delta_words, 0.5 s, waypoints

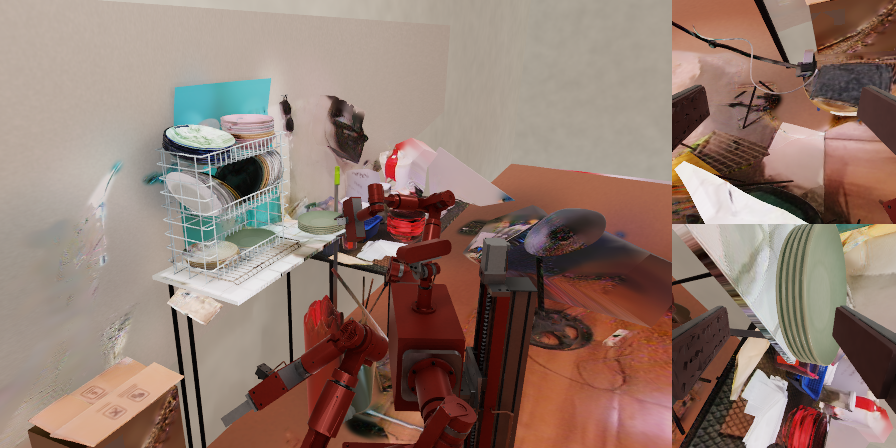R 9 719 1932, -46 51 73, -11 -85 52, 65. L -195 726 857, -74 66 8, 37 31 88, 94. Base. Head -60 15. Camera 794, 0 34 94, 100 0 0

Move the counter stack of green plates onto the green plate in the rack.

R left 11 down 13 away 30 tipaway 7 cw 4 tipright 7 close 4 L right 0 tipaway 0 B500500500 E501500
